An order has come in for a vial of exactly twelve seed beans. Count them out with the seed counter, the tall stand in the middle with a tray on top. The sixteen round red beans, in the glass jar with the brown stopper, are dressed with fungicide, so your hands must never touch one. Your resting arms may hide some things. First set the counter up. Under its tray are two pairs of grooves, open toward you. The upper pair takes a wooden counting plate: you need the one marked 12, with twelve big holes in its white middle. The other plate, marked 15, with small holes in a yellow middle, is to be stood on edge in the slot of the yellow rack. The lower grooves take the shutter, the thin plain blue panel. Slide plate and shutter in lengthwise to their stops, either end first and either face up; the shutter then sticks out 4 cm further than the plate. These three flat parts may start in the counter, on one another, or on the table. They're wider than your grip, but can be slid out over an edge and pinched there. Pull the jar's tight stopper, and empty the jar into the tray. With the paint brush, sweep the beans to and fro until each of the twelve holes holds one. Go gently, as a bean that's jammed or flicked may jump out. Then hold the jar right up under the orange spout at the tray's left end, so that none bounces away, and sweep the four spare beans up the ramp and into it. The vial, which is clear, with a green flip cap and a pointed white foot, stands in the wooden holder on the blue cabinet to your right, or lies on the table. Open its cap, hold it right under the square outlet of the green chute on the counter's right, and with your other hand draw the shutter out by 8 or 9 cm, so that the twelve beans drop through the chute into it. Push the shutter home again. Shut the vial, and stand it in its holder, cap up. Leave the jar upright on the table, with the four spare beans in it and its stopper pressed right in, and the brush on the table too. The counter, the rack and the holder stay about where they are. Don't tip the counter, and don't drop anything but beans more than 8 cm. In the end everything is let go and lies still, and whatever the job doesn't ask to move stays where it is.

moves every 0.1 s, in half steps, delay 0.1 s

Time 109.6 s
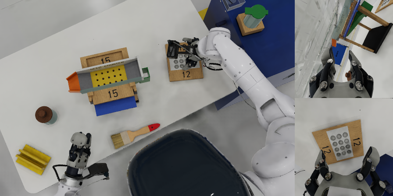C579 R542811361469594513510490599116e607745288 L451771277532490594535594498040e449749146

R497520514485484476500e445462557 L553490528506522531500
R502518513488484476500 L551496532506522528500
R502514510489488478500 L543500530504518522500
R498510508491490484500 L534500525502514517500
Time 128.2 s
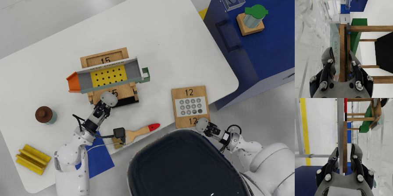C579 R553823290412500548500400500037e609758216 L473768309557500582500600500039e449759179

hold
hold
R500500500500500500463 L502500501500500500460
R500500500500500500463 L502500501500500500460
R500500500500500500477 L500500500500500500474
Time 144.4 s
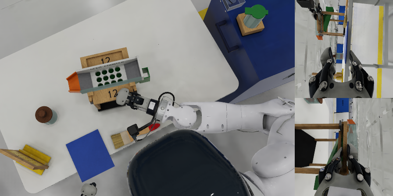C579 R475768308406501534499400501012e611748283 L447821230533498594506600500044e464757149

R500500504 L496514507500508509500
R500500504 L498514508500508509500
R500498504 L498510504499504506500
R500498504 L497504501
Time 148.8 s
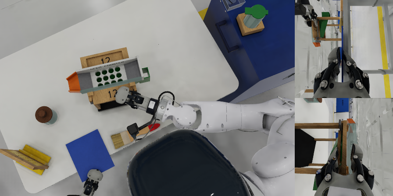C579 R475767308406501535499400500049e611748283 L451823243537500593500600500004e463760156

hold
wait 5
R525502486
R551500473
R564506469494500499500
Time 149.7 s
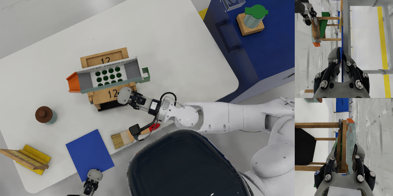C579 R480767306406501535499400501050e615746282 L451823243537500593500600500004e463760156

R565508471487500500500
R567514481476504498500
R566518490468506496500
R559518495465506497500 L507472495
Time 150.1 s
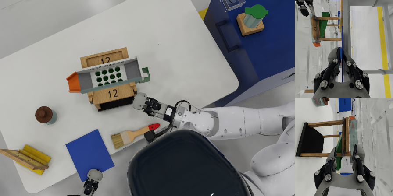C579 R494770302407509536498402517050e626739280 L451823243537500593500600500004e464759154

R550516495465506497500 L512444490500502500496
R540514497463506496500 L526428502504506502496
R534514496463506496500 L532430521504508502496e529484459
R527514496465506497500 L539430530504508502496e529490470
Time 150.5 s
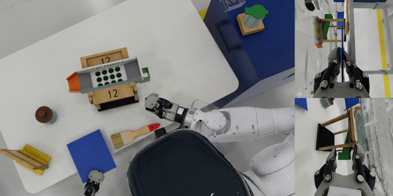C579 R502774301409521537497410543050e633732280 L456814244540502591501600498004e467756146

R523514494465506497500 L535428532505506503496
R520512497463506496500 L538430531506508501496
R518512496463506496500 L538432531504508500496
R517512498465506497500 L538432531504508502496
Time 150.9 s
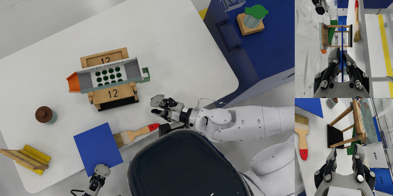C579 R507777301412534534497425567050e636728280 L463802250544501590501600498004e470754141

R518512496465506497500 L540430531504510502496
R519512499465506497500 L540430531504510500496
R517512498465506497500 L540430531504508500496
R517512498465506497500e510488494 L540432531504508502496e479488489
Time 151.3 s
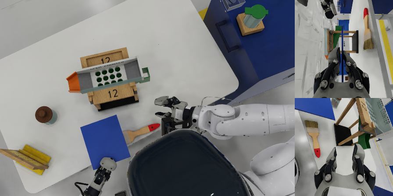C579 R511781300415544527499446584050e638724280 L471790255549502587501600498004e470752138

R517512498464506499500 L540430531506510501496e471488491
R518512500465508497500 L542432527504510500496
R517512502471506496500 L538438527504508500496
R512508502479504498500 L528450520506506501496
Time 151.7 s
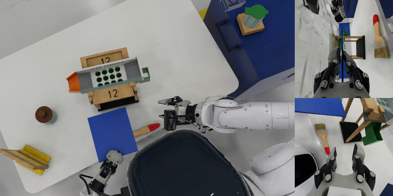C579 R514784298417552518502470595050e639722280 L478780261553502585500600498004e467750137

R510506503482504500500 L520460518504506500496e476496503
R508506502485504499500 L518464517e471494503
R507506504487504500500 L518466514504506502496
R507506504488502498500 L517470511504504500496
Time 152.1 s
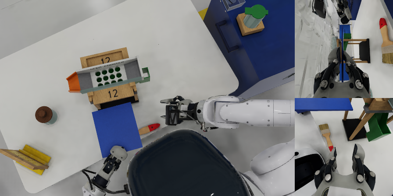C579 R516785298417554514504481598050e640720280 L482775264556502583500600498004e465750138

R507504504489502499500 L510472510
R504502505494502499500 L510476507
R505504503489502499500 L505482512e477498506
R509508500482504500500 L503484515e472500510
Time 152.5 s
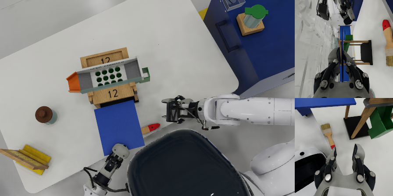C579 R517786298418556510505490599050e640719280 L483772266555501583501600499004e463750138

R512508504480504499500 L501488514504504502496
R510506503485504499500 L500490513
R505502507494502499500 L501490507
R502500505 L504490502
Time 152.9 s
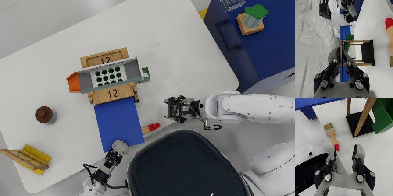C579 R519787298418558505507501600050e640718280 L482772268556501583499600499004e460750140

R500500504 L504490502
R500500504 L504490502
L504490502
L502492501
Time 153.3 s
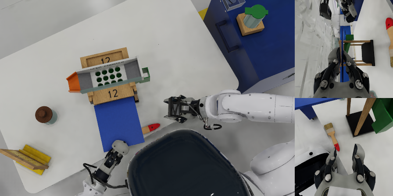C579 R519787298419558505507501600050e640718281 L482772268557501582500600499004e460750140

L502492501
L502496501
hold
hold
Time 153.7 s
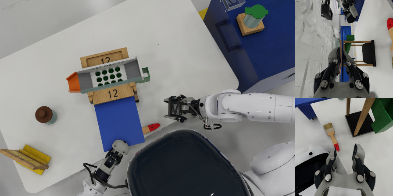C579 R519787298419558505507500600050e640718281 L483771268557500582500600500004e460751140

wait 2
L501496503501500498496
L500490504502500496496
L499494506
L498500508
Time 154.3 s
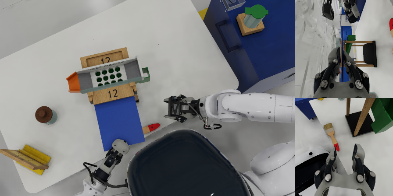C579 R519787298419558505507500600050e640718281 L483769269557499582501600501004e460751141

L497500510
L497500510e482498508
L498502508496500503496e478494504
L499504506493500505496
